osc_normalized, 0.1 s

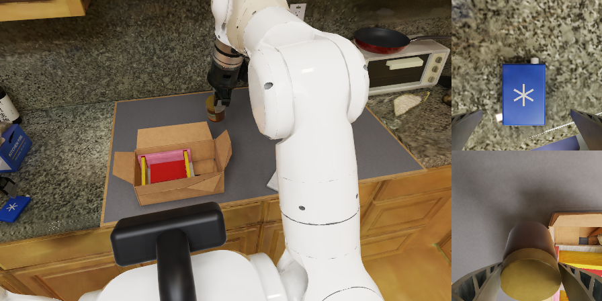R 537 -129 281, 27 13 -95, -96 8 -26, 49. L 490 496 84, 16 -6 -99, -33 -94 1, 81. Camera -118 -31 735, 71 -14 -69, -19 -98 0

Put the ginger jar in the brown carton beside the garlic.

[0.003, 0.029, -0.003, 0.022, 0.006, -0.005, 0.88, 0.000, 0.000, 0.000, 0.000, 0.000, 0.000, -0.94]
